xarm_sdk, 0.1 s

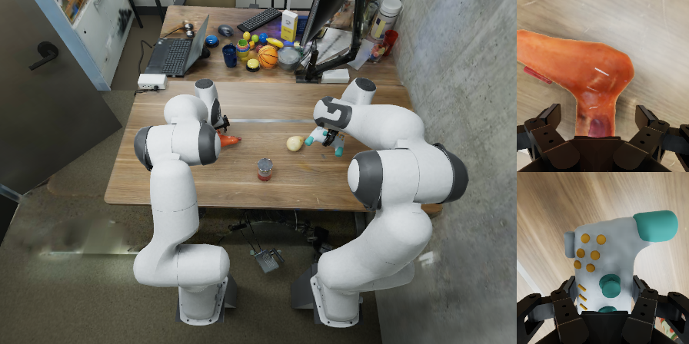R 552 -242 178, 6 14 -99, -93 38 0, 59. L 664 258 32, -1 0 -100, -41 91 0, 85. Camera -125 44 1156, 46 0 -89, 1 -100 1
right.set_servo_cartesian([551.7, -242.0, 177.6, 180.0, 8.6, -112.3])
right.set_gripper_position(592)
left.set_servo_cartesian([664.4, 257.6, 32.3, -179.9, -0.4, -156.1])
left.set_gripper_position(847)

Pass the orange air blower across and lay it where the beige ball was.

right.set_servo_cartesian([551.6, -242.0, 177.4, 180.0, 8.6, -112.3])
right.set_gripper_position(192)
left.set_servo_cartesian([675.3, 258.7, 23.7, -179.7, 0.0, -155.7])
left.set_gripper_position(845)
